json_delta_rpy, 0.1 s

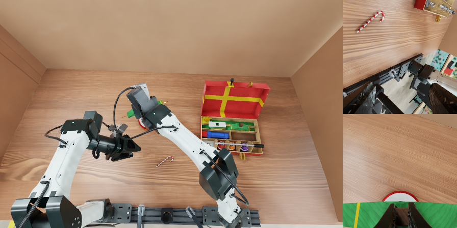R 436 118 202, 66 29 -69, 40 -92 0, 14. L 218 134 202, -4 -78 -62, 23 -61 76, 46. Camera 54 -19 862, 45 2 -89, 3 -100 -1

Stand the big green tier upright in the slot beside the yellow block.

{"right": {"position": {"x": -0.6, "y": -0.1, "z": 3.9}, "rotation": {"roll": 0.0, "pitch": -0.1, "yaw": 0.0}, "grip": 0.00}, "left": {"grip": 0.49}}
